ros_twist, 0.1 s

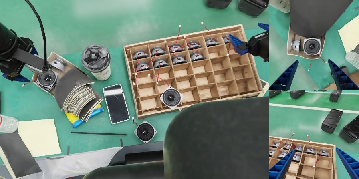R 431 -312 226, 75 23 -62, 29 -96 -1, 101. L 390 388 164, -10 -12 -99, -90 43 4, 74. Camera 122 70 873, 23 -2 -97, -9 -100 0

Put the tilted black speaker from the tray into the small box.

right_twist: {linear: {x: 0.000, y: 0.000, z: 0.000}, angular: {x: 0.00, y: 0.00, z: 0.00}}
right_gripper: {position: 0.101}
left_twist: {linear: {x: -0.008, y: 0.010, z: 0.056}, angular: {x: 0.01, y: 0.04, z: 0.00}}
left_gripper: {position: 0.073}
